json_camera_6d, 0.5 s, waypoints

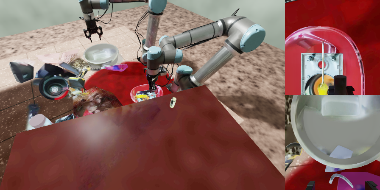R -393 -461 1092, 0 63 78, 89 -35 28, 72. L 62 -35 923, 0 63 78, 23 76 -61, 18. Camera 874, 0 -63 -78
{"right": {"position": [-0.393, -0.461, 1.092], "rotation": [-0.449, -0.696, 0.561, 0.894, -0.347, 0.284], "gripper": 0.072}, "left": {"position": [0.062, -0.035, 0.923], "rotation": [0.973, -0.179, 0.148, 0.232, 0.757, -0.611], "gripper": 0.018}}

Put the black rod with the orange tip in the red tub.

{"right": {"position": [-0.393, -0.461, 1.092], "rotation": [-0.449, -0.696, 0.561, 0.893, -0.348, 0.284], "gripper": 0.072}, "left": {"position": [0.061, -0.002, 0.965], "rotation": [0.974, -0.173, 0.145, 0.225, 0.758, -0.612], "gripper": 0.000}}
